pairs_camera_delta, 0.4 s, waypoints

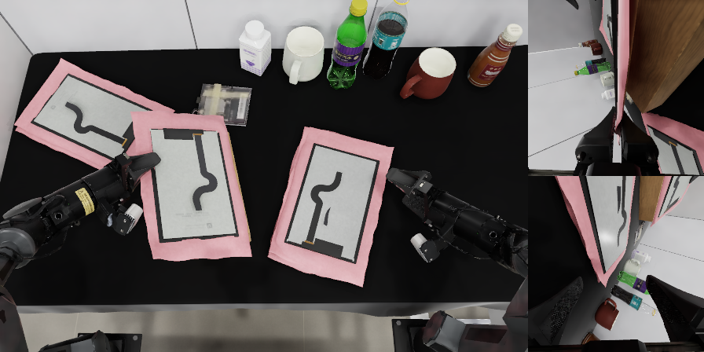R 262 24 825, -60 -41 69, -51 -47 -72, 100. L -204 -25 793, 68 -44 59, -39 46 80, 5. Camera 857, -1 -39 -92

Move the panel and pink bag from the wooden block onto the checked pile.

R: position x=+0 y=+0 z=+0 rotation rx=+0.0 ry=+0.0 rz=-0.1 grip=+1 | L: position x=+3 y=-12 z=-27 rotation rx=+1.0 ry=+0.5 rz=+0.4 grip=-5
